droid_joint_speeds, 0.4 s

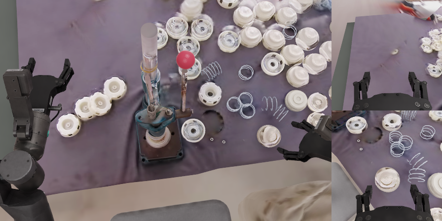R joints -29 46 27 -105 16 21 63, 344 -338 64, 50 58 -64, 76 -65 1, 72. L joints -10 9 -2 -116 -9 51 -10, 570 215 227, 94 -18 -28, -18 -98 1, 72. Camera 224 2 1011, 25 -4 -97, -15 -99 0

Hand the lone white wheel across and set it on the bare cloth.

[0.07, -0.05, -0.20, 0.05, -0.06, -0.06, -0.13, 0.00, 0.00, 0.00, 0.00, 0.00, 0.00, 0.00, 0.00, 0.00]
